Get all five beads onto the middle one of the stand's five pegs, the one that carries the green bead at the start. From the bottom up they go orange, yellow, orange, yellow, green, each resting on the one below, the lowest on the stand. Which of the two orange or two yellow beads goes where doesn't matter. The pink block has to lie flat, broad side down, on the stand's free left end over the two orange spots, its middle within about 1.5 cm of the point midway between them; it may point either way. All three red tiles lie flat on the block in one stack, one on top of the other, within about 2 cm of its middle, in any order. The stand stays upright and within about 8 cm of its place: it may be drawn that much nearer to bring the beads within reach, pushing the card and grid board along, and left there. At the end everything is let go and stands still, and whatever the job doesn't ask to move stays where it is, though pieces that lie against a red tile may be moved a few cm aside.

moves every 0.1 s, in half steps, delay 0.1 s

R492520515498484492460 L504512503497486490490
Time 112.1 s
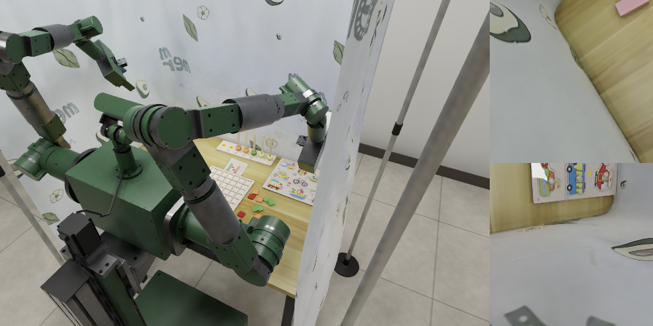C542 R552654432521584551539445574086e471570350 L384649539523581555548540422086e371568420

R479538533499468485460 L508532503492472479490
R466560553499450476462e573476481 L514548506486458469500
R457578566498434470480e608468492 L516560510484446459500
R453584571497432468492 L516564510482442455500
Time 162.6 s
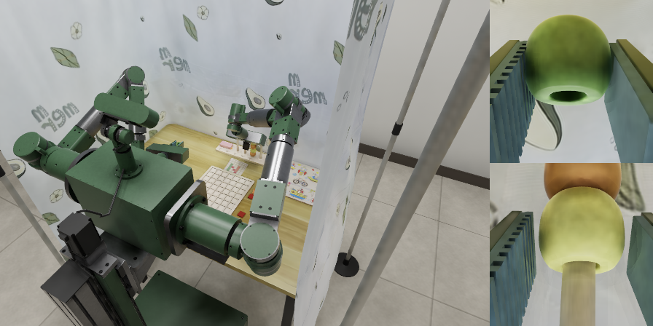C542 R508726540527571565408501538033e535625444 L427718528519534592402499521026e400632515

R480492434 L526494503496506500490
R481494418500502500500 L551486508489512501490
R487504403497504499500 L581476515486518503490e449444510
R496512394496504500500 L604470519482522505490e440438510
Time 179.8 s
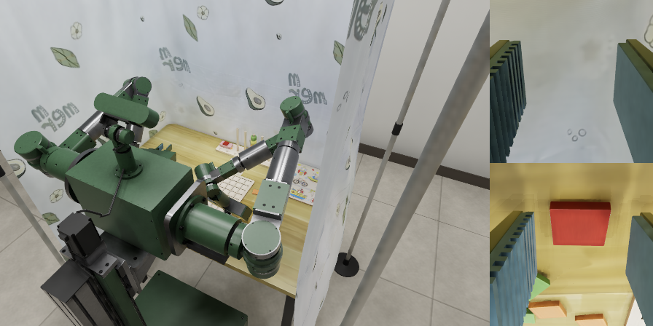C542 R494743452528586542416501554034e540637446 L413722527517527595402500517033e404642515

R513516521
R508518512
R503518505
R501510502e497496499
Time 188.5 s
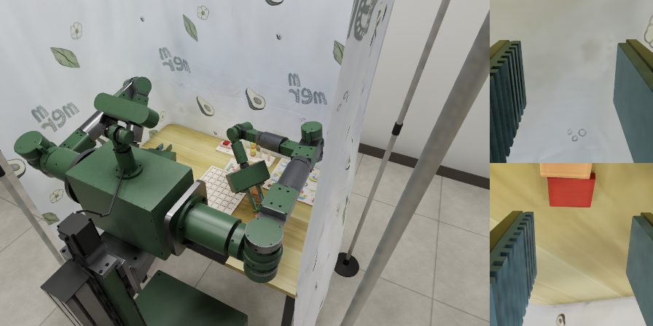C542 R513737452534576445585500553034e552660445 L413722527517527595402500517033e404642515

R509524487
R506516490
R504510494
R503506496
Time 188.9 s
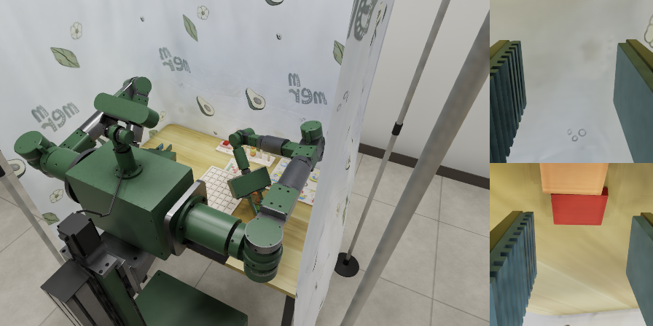C542 R514741449533576444586500552034e553659444 L413722527517527595402500517033e404642515

R501502497
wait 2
R508506485
R515512472
R516516474
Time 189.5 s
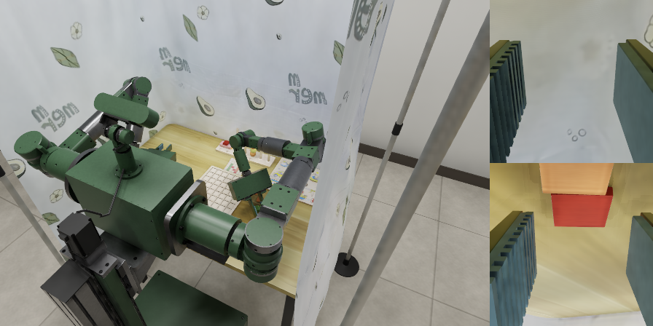C542 R515742447533576445586500552034e554659443 L413722527517527595402500517033e404642515

R513520478500502500500
R508520485
R504518494
R501510497
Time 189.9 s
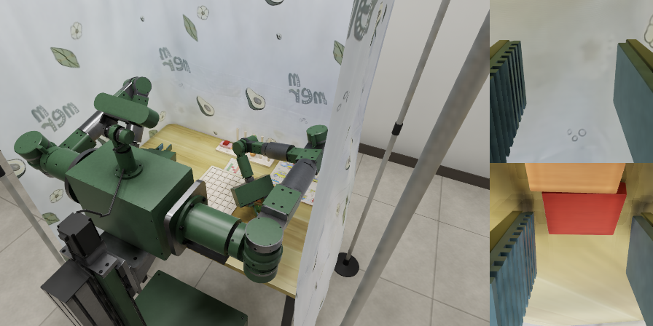C542 R517746444533576444586500551034e558661442 L413722527517527595402500517033e404642515

hold
hold
hold
R502500499500500500466
R502500499500500500466
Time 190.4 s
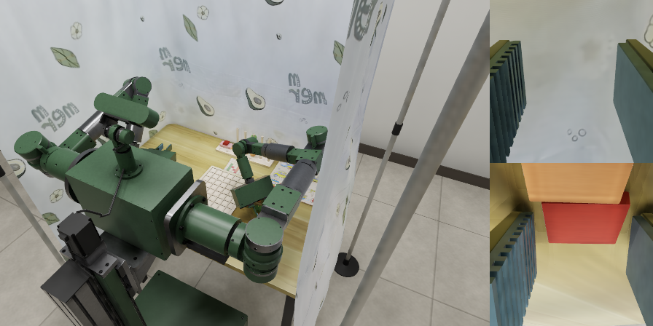C542 R517747443533576444586500551034e558662442 L413722527517527595402500517033e404642515

R500500500500500500477
R500500500500500500477
R500500500500500500477
hold
R500474500
R501448502
R494446514500490500490
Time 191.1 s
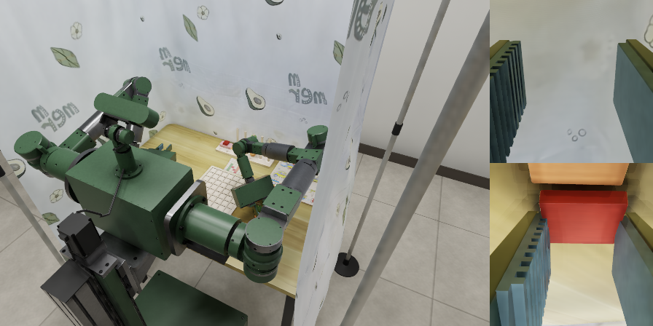C542 R517744443533576444586500551023e557660442 L413722527517527595402500517033e404642515

R487454527500480500490
R474472547500466500490e434458529
R464486563500456500490e411460536
R456492574502448499490
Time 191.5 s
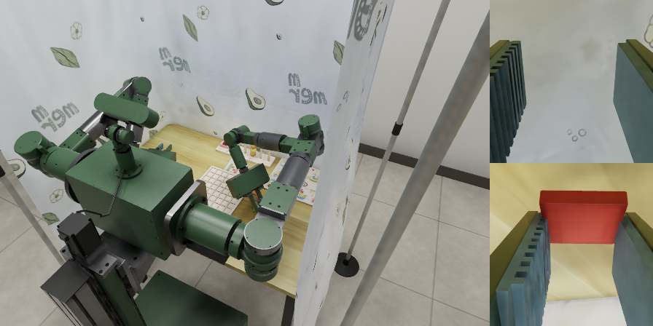C542 R514736451542576451575501566023e549653445 L413722527517527595402500517033e404642515

R454494582502442499490
R452494582500442500490
R452494582500442500490
R454494582502442499490
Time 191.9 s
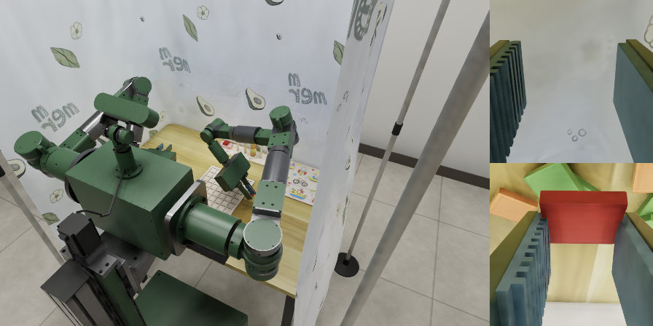C542 R504735468559577473540501592023e530649451 L413722527517527595402500517033e404642515

R453494580502442499490
R452494582502442499490
R452494582502444499490
R451494581500444500490
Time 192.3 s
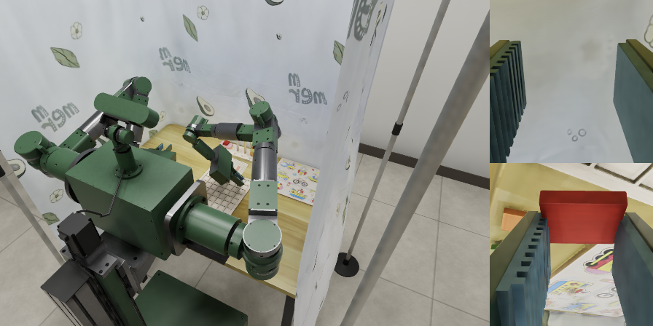C542 R494734487564577502496501600023e517645453 L413722527517527595402500517033e404642515

R451496581500442500490
R454494582502442499490
R452494582502442499490e498502501
R451494581500444500490e507508501
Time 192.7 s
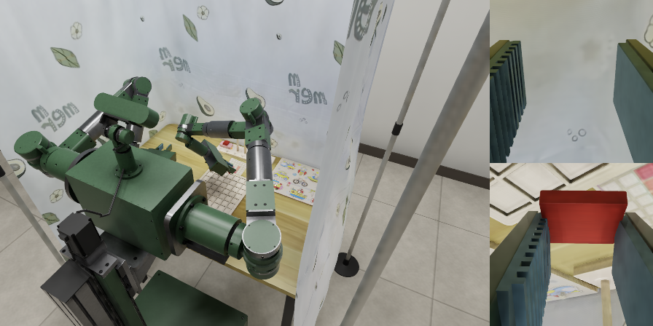C542 R484733505557576530453500588023e511642452 L413722527517527595402500517033e404642515

R450496579500444500490
R455496579500444500490
R455496579500444500490
R464498572501454502490
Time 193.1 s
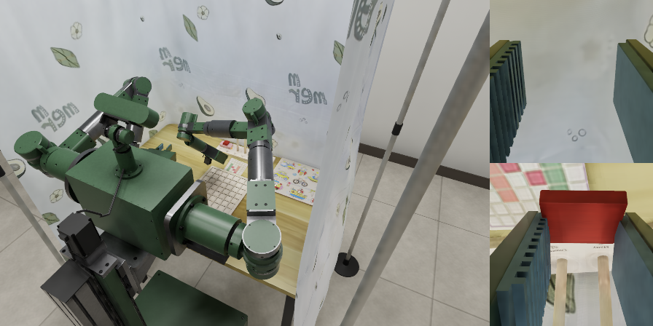C542 R473733522539577551419501559023e513643452 L413722527517527595402500517033e404642515

R473500563501464502490e526524503
R487504549500476500490e520532504
R497510539500486500490
R500510531500494500490
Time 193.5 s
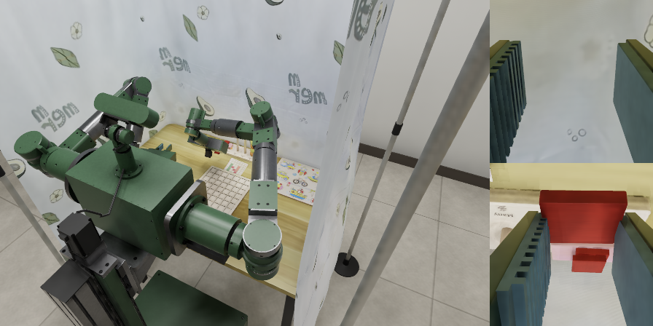C542 R468733535525576560407501538023e517646453 L413722527517527595402500517033e404642515

R505510522500498500490
R503508514
R503504510e510522502
R502502504e510520502
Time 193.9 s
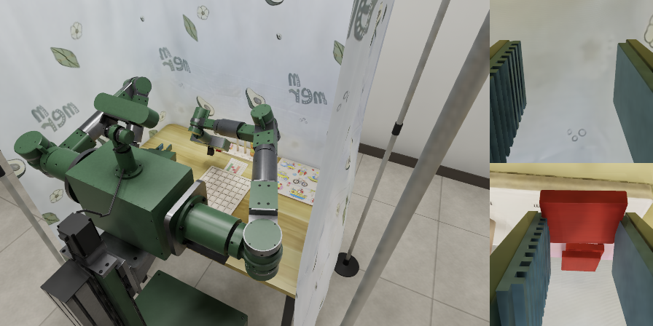C542 R469734540524576560407501536023e517649453 L413722527517527595402500517033e404642515

hold
hold
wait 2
R507500519
R514498538
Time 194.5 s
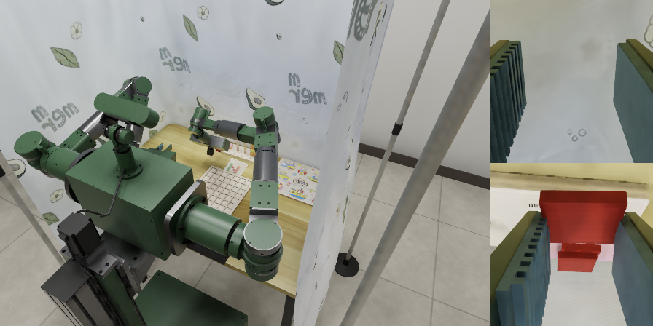C542 R469734540524576560407501536023e518651453 L413722527517527595402500517033e404642515

R519498551
R520500557
R519502555
R520502553
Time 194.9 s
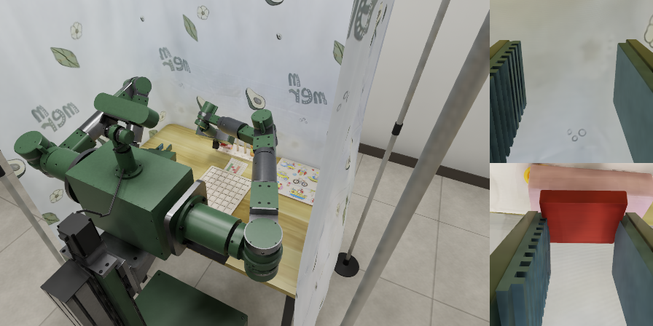C542 R474734551524576560407502536024e516654454 L413722527517527595402500517033e404642515

R514506538
R506512521
R500516509e498528501
R498518501e504528500
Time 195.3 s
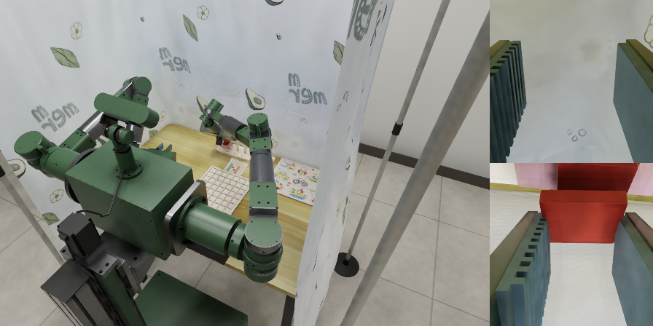C542 R477736559524576560407501536023e512658454 L413722527517527595402500517033e404642515

R500512500
hold
hold
hold
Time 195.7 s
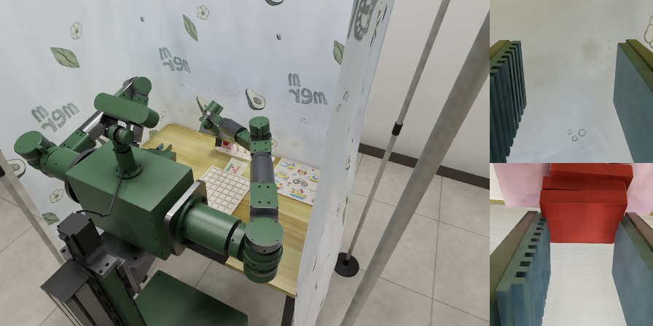C542 R476738559524576560407501536024e512661454 L413722527517527595402500517033e404642515

R500500500500500500514
R500500500500500500510
R500500500500500500505
hold
R495486485
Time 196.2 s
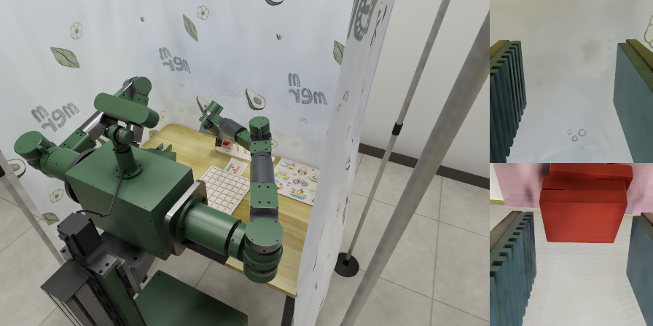C542 R476738559524576560407501536034e512661454 L413722527517527595402500517033e404642515

R490474471e529490499
R482464451e537482497
R477460433
R475460428
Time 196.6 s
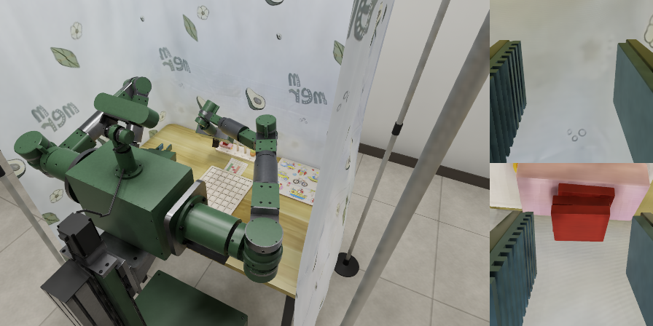C542 R473733551524577560407501536034e517659454 L413722527517527595402500517033e404642515

R475466428
R481476445
R486482462
R495492482
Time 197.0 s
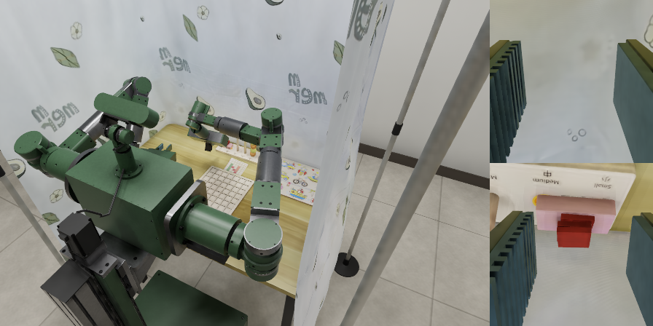C542 R467726537523577560406501535034e521652453 L413722527517527595402500517033e404642515

R498498496
hold
hold
hold
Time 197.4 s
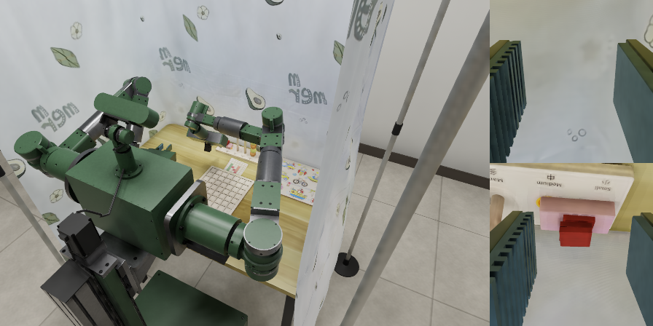C542 R467726536523577560406501535034e522651453 L413722527517527595402500517033e404642515

hold
hold
hold
hold
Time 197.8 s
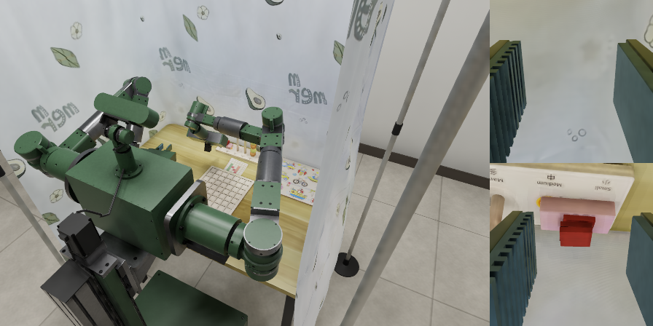C542 R467726536523577560406501535034e522651453 L413722527517527595402500517033e404642515

hold
hold
hold
hold
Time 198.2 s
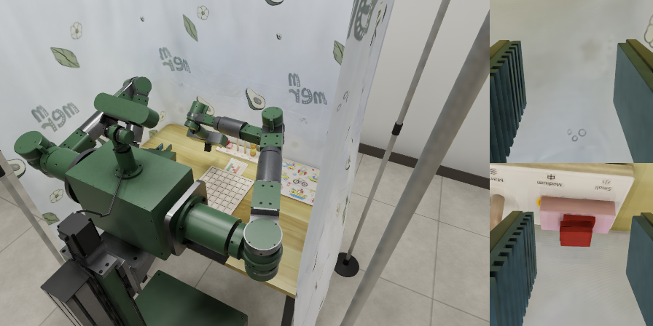C542 R467726536523577560406501535034e522651453 L413722527517527595402500517033e404642515

hold
hold
hold
hold
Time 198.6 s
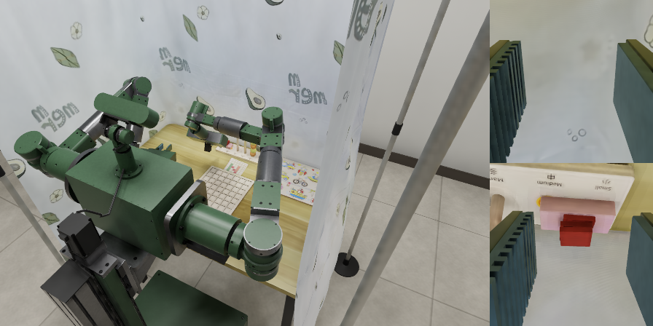C542 R467726536523577560406501535034e522651453 L413722527517527595402500517033e404642515

done
